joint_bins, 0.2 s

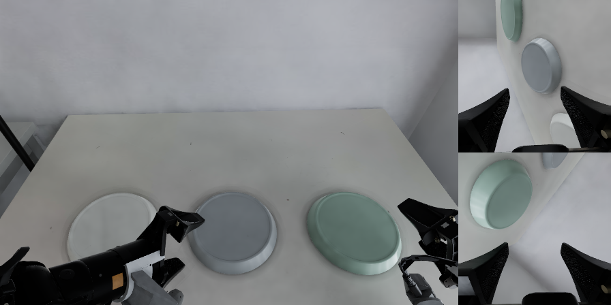R joints -43 42 -4 -94 -50 -56, 220 -268 139, 91 21 -36, 18 59 79, 90. L joints -47 66 -16 -2 -13 89, 215 91 95, 60 -55 -58, -43 39 -81, 88. Camera 10 9 507, 71 2 -71, 1 -100 -2

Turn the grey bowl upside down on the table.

128 128 128 128 128 128 245 129 116 127 130 130 126 242
